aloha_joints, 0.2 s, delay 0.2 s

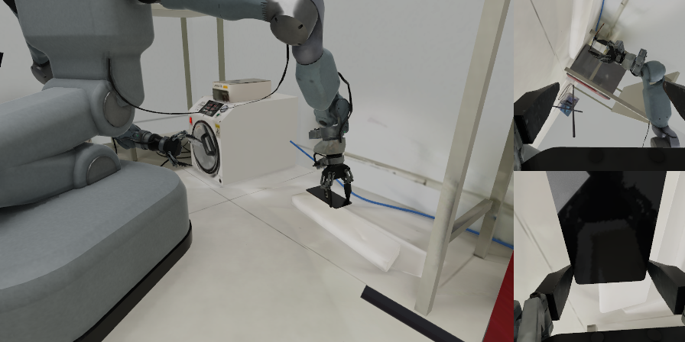R joints -55 15 -18 70 6 -30 -49, 218 -666 119, -17 -21 -96, 77 -64 1, 73. L joints 25 -56 73 -78 -148 30 27, 265 -132 210, 2 -99 -13, 53 -10 84, 97. Camera -752 -733 599, 88 31 -37, 34 -94 0
[0.438, -0.970, 1.280, -1.365, -2.580, 0.530, 0.479, 0.96, -0.966, 0.262, -0.307, 1.219, 0.112, -0.529, -0.853, 0.72]

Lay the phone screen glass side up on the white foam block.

[0.423, -0.974, 1.303, -1.365, -2.590, 0.523, 0.491, 0.97, -0.924, 0.302, -0.320, 1.157, 0.067, -0.543, -0.887, 0.57]
